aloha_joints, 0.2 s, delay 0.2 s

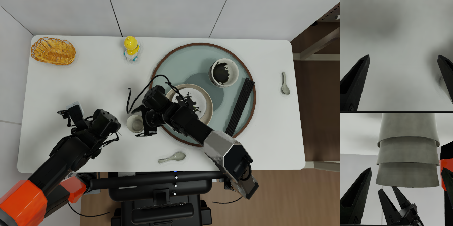R joints 51 124 -100 30 35 141, 241 97 109, -12 73 -67, -99 -17 -1, 81. L joints -39 90 -72 56 31 -61, 242 241 145, 50 27 -82, 46 -89 -1, 81. Camera 150 7 853, 17 -5 -98, -1 -100 5
[-0.689, 1.578, -1.257, 0.975, 0.540, -1.058, 0.90, 0.890, 2.172, -1.744, 0.530, 0.608, 2.459, 0.90]

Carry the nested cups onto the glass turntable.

[-0.870, 1.598, -1.287, 1.011, 0.603, -1.162, 1.00, 0.832, 2.110, -1.769, 0.653, 0.637, 2.413, 0.91]
